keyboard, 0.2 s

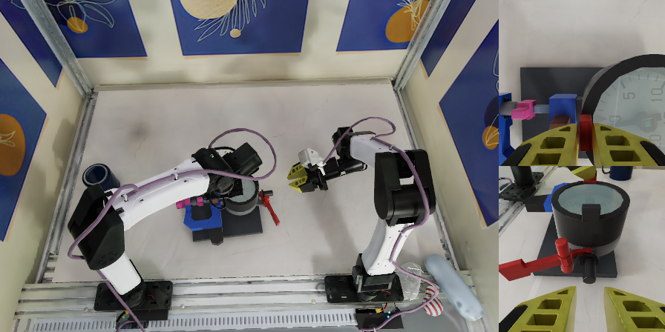R 109 853 453, -92 35 -15, -16 1 99, 17. L -84 839 424, -8 93 36, 99 3 15, 8. Camera 977, -1 86 51, 100 1 0

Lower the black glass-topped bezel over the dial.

R> x1 L> d2 q1 x8
